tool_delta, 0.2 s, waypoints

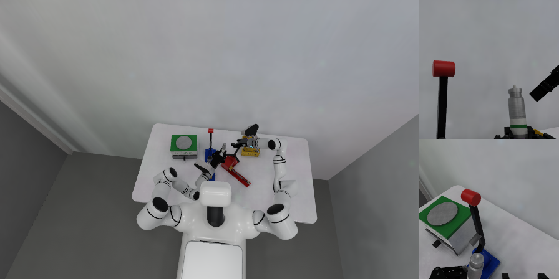R 160 1151 652, -48 76 45, 78 14 60, 41. L 85 1198 619, 54 7 84, 84 -12 -53, 21. Camera 1379, 0 86 51, 100 0 0

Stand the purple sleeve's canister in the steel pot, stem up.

R516447484517503514501 L500500500500500500489
